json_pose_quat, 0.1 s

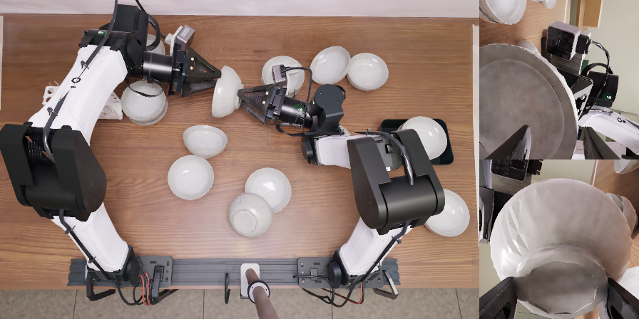R 383 -15 174, 27 96 0, 19 -5 -98, 56. L 403 51 223, -1 -95 -30, 3 -30 95, 37. Camera 59 -4 785, 28 -1 -96, 1 -100 1
{"right": {"position": [0.383, -0.015, 0.174], "rotation": [0.688, -0.706, 0.025, -0.165], "gripper": 0.056}, "left": {"position": [0.403, 0.051, 0.223], "rotation": [0.591, 0.807, 0.012, -0.013], "gripper": 0.037}}

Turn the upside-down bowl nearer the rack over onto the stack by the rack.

{"right": {"gripper": 0.016}, "left": {"position": [0.402, 0.043, 0.231], "rotation": [0.584, 0.812, 0.005, 0.004], "gripper": 0.038}}
